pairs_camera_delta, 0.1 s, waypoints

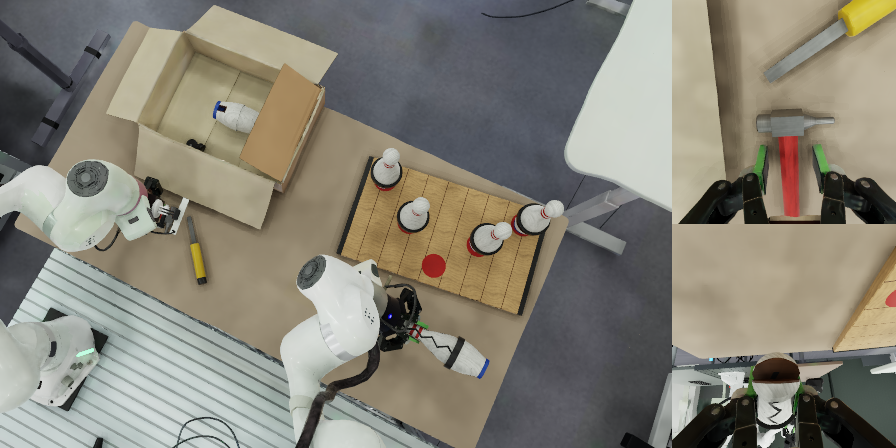R 171 229 1141, 62 43 66, 49 -87 10, 26. L -429 -25 1273, 1 17 99, -29 94 -16, 43. Camera 1262, -1 -17 -99

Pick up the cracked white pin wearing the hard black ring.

R: position x=-15 y=-21 z=-15 rotation rx=+9.7 ry=-0.9 rz=+6.7 grip=-26 | L: position x=+0 y=-1 z=-1 rotation rx=-0.2 ry=+0.1 rz=+0.2 grip=-1
